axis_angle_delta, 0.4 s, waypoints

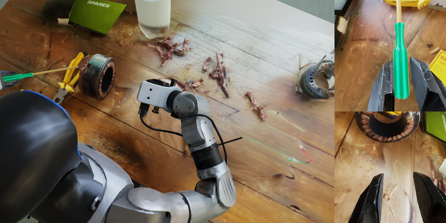R 269 5 117, 14 81 -58, 91 13 40, 32. L 137 369 80, 69 -28 -67, -69 -54 -48, 17. Camera 62 -157 769, 26 13 -96, 45 -89 0

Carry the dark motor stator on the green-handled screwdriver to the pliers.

right position: 0.4 -0.2 0.4; rotation: 0.56 -0.28 -0.78 1.5; gripper: 3.2
left position: 3.5 1.9 -1.4; rotation: -0.56 0.50 0.66 20.3; gripper: 0.0
